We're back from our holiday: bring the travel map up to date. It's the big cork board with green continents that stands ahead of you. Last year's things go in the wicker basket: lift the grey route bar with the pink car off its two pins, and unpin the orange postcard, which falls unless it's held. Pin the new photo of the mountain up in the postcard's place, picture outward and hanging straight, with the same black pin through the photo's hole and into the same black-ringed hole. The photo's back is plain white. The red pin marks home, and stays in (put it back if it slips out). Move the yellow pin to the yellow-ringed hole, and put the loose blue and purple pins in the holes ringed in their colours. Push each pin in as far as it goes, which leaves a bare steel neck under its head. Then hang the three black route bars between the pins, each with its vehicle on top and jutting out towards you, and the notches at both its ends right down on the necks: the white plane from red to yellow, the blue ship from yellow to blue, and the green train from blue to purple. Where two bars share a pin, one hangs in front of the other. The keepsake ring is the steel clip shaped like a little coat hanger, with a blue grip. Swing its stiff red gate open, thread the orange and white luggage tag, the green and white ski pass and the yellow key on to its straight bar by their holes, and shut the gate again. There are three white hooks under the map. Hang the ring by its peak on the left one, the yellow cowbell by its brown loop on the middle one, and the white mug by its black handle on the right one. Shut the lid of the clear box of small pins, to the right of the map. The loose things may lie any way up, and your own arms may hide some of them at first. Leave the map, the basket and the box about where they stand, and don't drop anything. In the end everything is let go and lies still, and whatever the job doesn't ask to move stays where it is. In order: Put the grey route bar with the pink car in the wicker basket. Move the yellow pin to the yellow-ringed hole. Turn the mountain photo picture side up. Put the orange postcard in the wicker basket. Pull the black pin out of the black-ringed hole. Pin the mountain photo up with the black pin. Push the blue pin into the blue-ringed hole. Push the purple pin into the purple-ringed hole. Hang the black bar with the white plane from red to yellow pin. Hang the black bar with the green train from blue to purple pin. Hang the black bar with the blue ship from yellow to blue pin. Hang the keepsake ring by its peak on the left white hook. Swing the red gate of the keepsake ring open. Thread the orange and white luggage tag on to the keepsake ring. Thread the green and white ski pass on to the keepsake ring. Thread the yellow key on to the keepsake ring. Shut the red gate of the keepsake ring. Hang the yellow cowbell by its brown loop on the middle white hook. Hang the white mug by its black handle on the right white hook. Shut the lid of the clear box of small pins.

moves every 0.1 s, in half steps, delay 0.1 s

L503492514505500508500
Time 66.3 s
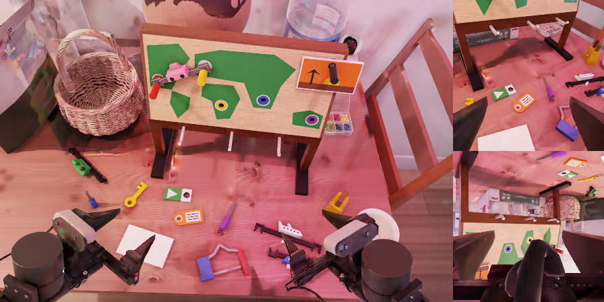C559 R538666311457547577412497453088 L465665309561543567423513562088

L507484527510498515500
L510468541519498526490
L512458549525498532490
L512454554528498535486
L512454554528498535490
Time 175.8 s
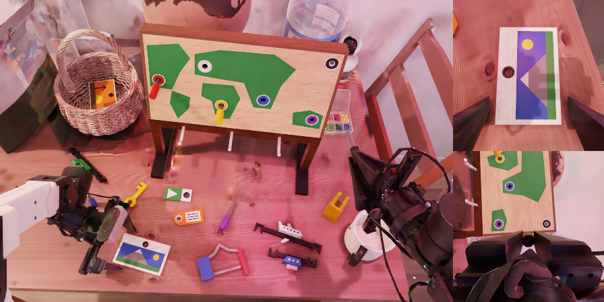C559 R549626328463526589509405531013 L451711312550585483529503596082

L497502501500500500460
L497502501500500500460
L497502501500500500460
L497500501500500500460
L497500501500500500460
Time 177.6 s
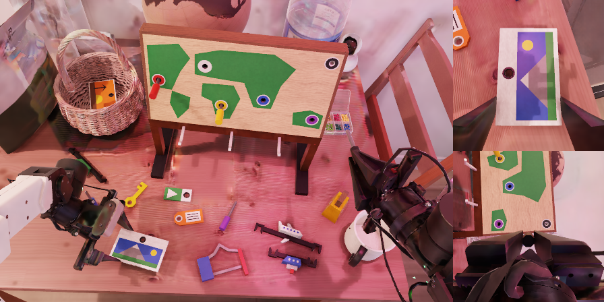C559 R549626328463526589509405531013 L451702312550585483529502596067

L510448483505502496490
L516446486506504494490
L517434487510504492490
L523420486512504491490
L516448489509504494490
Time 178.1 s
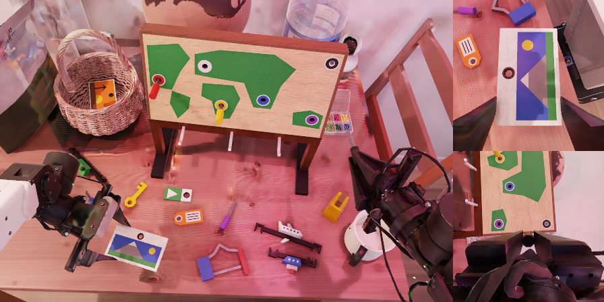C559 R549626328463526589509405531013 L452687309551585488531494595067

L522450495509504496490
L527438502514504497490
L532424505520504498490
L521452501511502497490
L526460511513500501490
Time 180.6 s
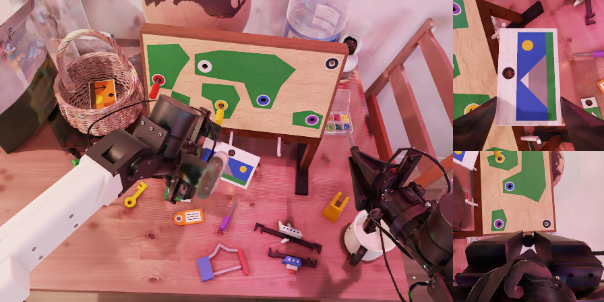C559 R549626328463526589509405531013 L497656342544579543540440569067

L556476539520496494490
L571474545524496491490
L547476531518496494490
L547474531517496492490
L558470535521496489490
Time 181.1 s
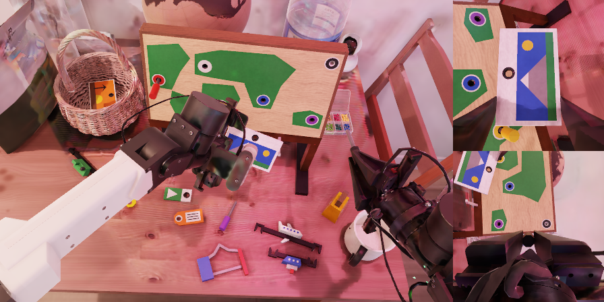C559 R549626328463526589509405531013 L508654349544572553538431562067

L572470539523498488490
L549474527517498492490
L547468526518498490490
L557462533521496485490
L573458535525498482490
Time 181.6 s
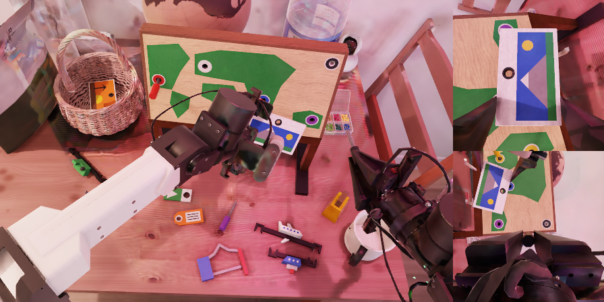C559 R549626328463526589509405531013 L521651356547563562534422553067

L549468523517498487490
L546460521517498484490
L554448526522498479490
L560446525523498477490
R508488510503500507490 L552438522521498473490
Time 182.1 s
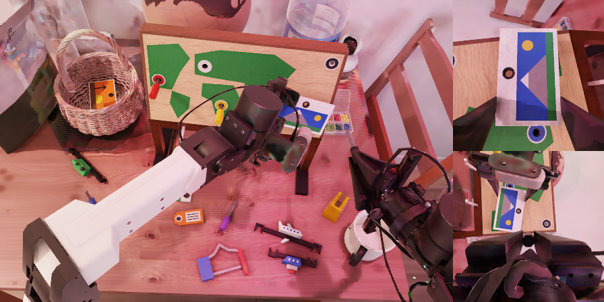C559 R549626328463526589509405531013 L532646362551550570527414543067

R516476519505500510490 L543428522520498470490
R500460538510502503490 L529426518519498469490
R482450552511506493490 L519434511517498473490
R478464559507508485490 L512454514511498481490
R487480553501508482490 L508470517506498487490
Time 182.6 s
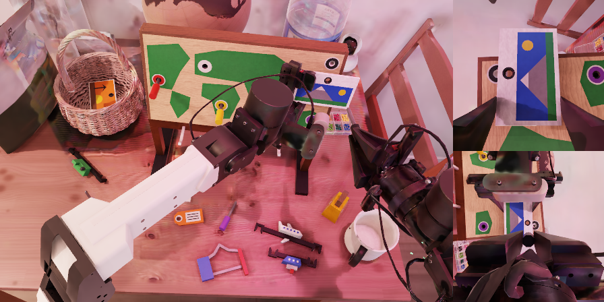C559 R548620336465522591510404527013 L541634366558530576511405529067

R489490540500506484490 L504484516503498490490
R495496532498502487490 L503490518501500494490
R497502528495500490490 L506490518501500494490
R497504524494500491490 L505492515501500494490
R497504520495500492490 L504494512
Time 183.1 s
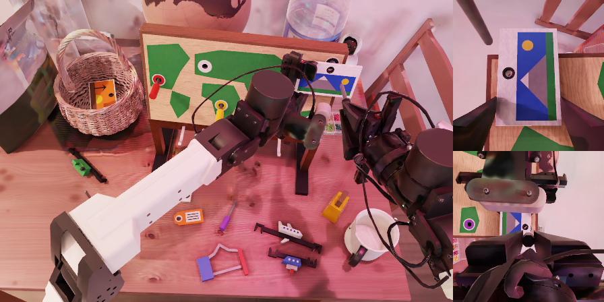C559 R546618346469527591501404529013 L542633370558527577508404528067

R500502512 L502492508
R504502509 L502490504
R504504512 L503490502
R502504515 L503490502
R501502517 L503490502
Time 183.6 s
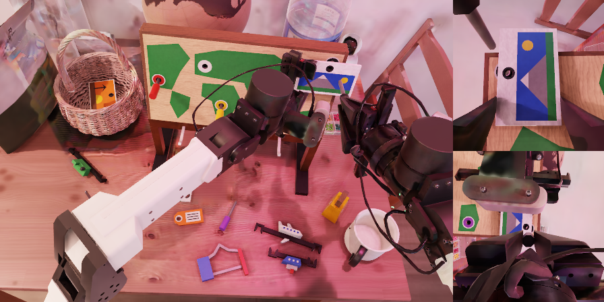C559 R546619349470530591499405531013 L542633371558528577508404528067

R500498512 L502488501
R501498505 L502488501
R501496503 L502488501
L502488501
L502488501
L502490501
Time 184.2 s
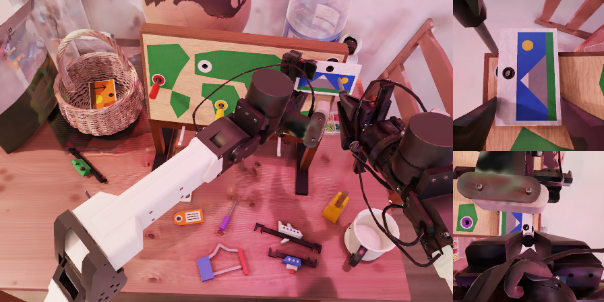C559 R546620351470529591499405531013 L542633371558527576507404528067

L502492501
L502496501
hold
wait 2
R498502511 L503496499
R497506520 L504494500502502501490
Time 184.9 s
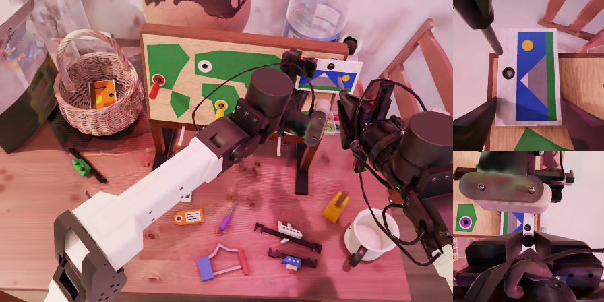C559 R546619351470529591499405530013 L542632372559526577506404528067

R498506515 L503496499
R499504513
R498502515 L501504498
R498504515
R498502508
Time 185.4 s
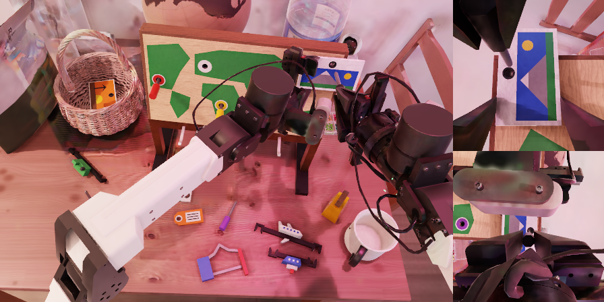C559 R546621355470529591499405530013 L542631372559525576505404527067

R499502509
R499502513
R498504515
R498502511
R500502504
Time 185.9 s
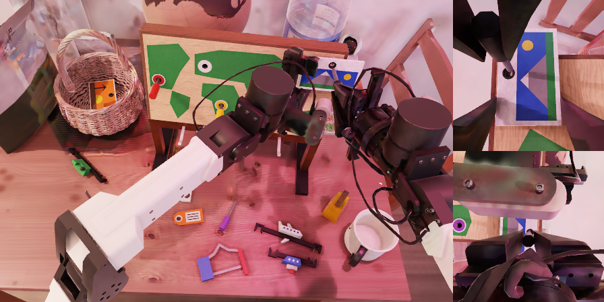C559 R545622358470529591499405530013 L542631372559525576506404527067

hold
hold
hold
R501504505
R503504511
R503504511
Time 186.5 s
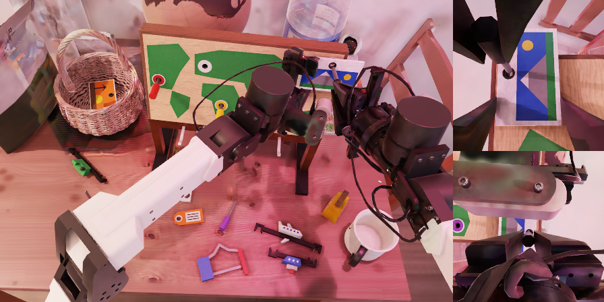C559 R546622359470529591499405530013 L542631372559526576507404527067

R503500511
R503502514
R503504511
R503504511
R503504514
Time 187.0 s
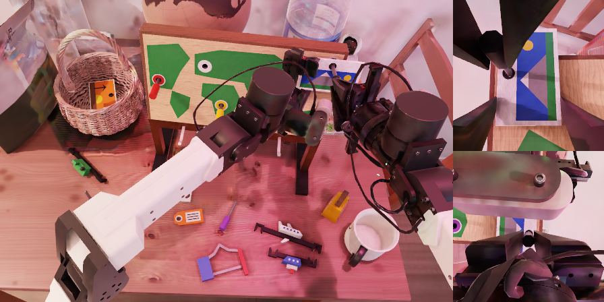C559 R546623362470529591499405530013 L543631371559526576507404527067

R502504513
R502504513
R503504514
R504502512
R504502512
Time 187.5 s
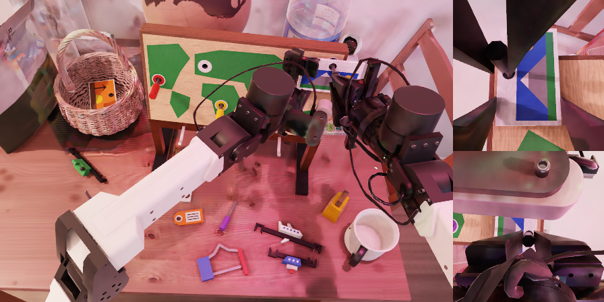C559 R546623365470529591499405530013 L543632371559526576507404527067

R503504514
R502502513
R503502514
R502504515
R503502514
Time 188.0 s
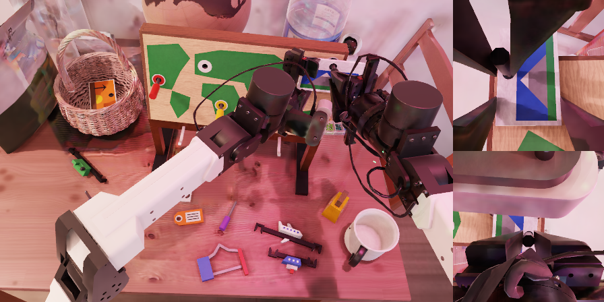C559 R546624367470529591499405530013 L543632371560526576507404527067

R503502514
R503504514
R502502513
R502502508
R500500500
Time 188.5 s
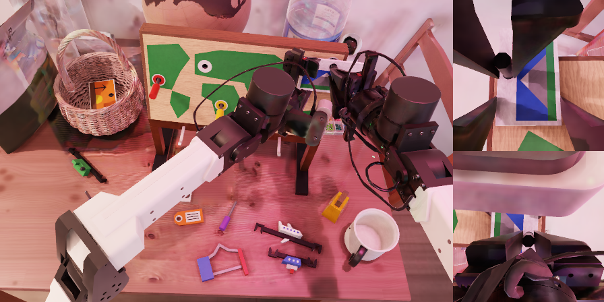C559 R547625369469530590499405531013 L543632371560526576507404527067

hold
hold
hold
hold
R499500502498502499490
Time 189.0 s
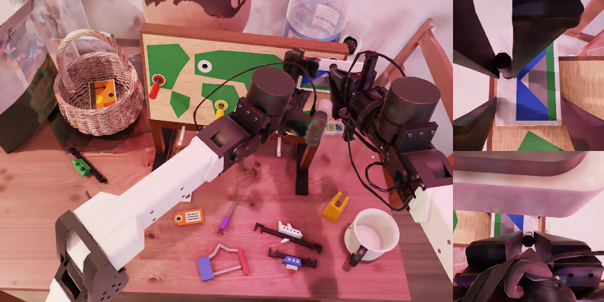C559 R547625369470529591499405530013 L543632371560526576507404527067

hold
R499500502496502500490
R499500502496504500490
hold
R499500502497504501490
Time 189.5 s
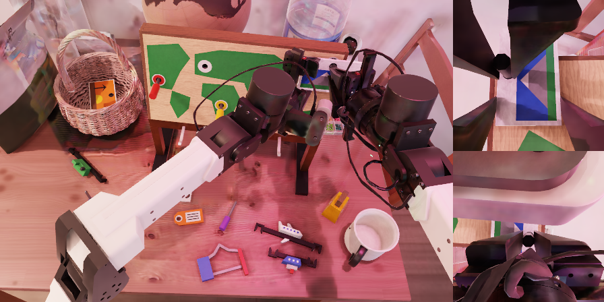C559 R546625369471531591498405532013 L543631371559526576507404527067

R500500504
R501500505496504502490
R501502510
R502504515
R500500500500500500490
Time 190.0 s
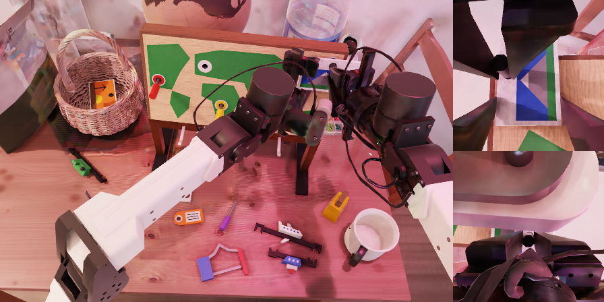C559 R546624370473533590499406534013 L543631372559526576507404527067

R500500500
hold
hold
R500502504
R501504510
R501504510
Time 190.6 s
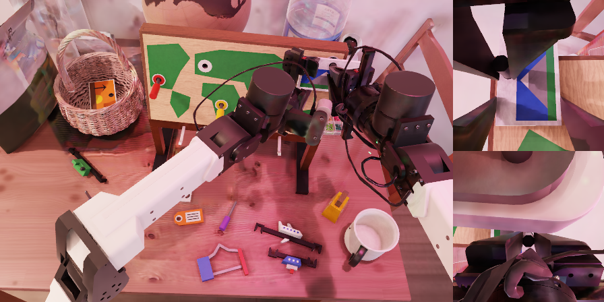C559 R546624370473533591499406534013 L543631372559526576507404527067

R500500500
R500500500
hold
hold
R500502500500500500516 L500500500500502500514
R500500500500500500516 L500500500500502500514
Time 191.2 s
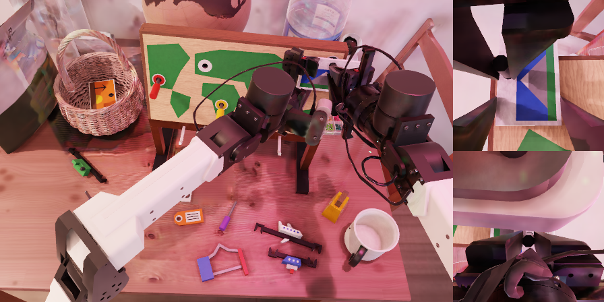C559 R546624370473533590499406534014 L543631372559526576507404527068

R500502500500500500513 L500500500500500500512
L502502497
L504502498
L504502498
L504504498
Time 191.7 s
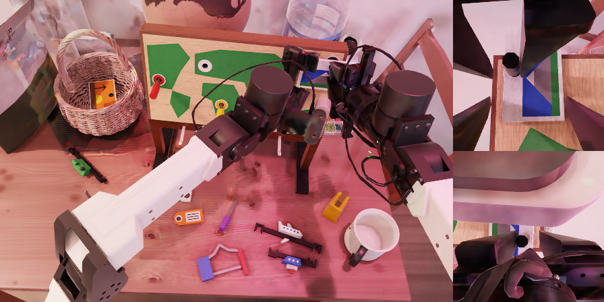C559 R546624370473532591499406533028 L542631372559525576506404527080

L504506498
L504506498
R503498488 L497504489
R508494475 L489500479
R509488470 L487496476
R508490475 L488494477
R506494478 L492498479
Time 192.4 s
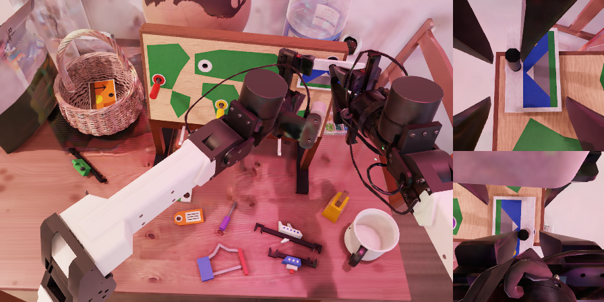C559 R547623366473532591499406533028 L539630369559525576506404527080

R504498486 L498502487
R503496490 L500502488
R503496488 L497504486
R504494486 L495502485
R504494486 L495498485
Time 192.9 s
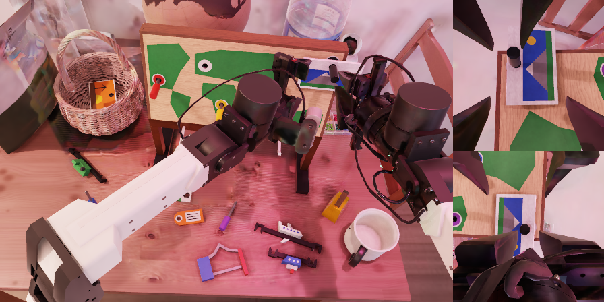C559 R548623364473533591499406534028 L538629366559525576507404527080

R503496488 L497500486
R501498491 L499504490
R500498496 L501504494
L505506496
L505504496
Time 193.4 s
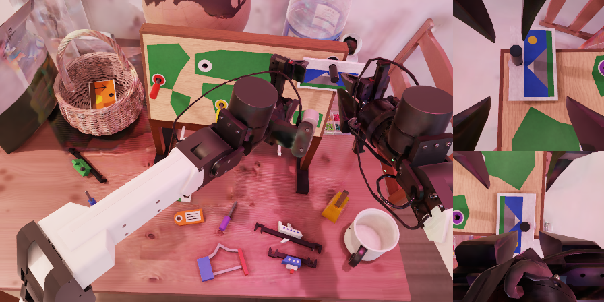C559 R549622362473533591499406534028 L536629364559525577506404527080

L505504496
L504504498
L504504498
L505504496
L505506496
L505504496
L505504496
L505504496
L504504498
L504506498
L502504497
L502504497
L504504498
L504504498
L502504497
L502504497
L503504499
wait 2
L504502498
hold
L483498485
L464494474501502498500
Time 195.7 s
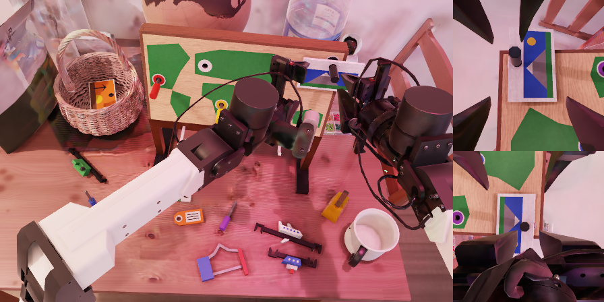C559 R549622361473533591499406534028 L536629364559526576507404527080

L448482466503504495500
L442478465504504493500
L448482466503504495500
R484500495499498497500 L449484464502504497500
R467500489500496493500 L444486461502504497500
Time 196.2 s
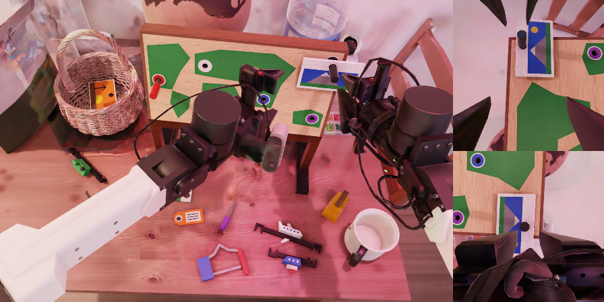C559 R549622361472533590499406534028 L523625356561522576504403525080

R461500488499494490500 L442484460502504497500
R451506484502494485500 L442482460505504496500
R440514483504492482500 L441486459505504496500
R437518480505492480500 L441486462504504498500
R440520480508492479500 L442484460504504498500
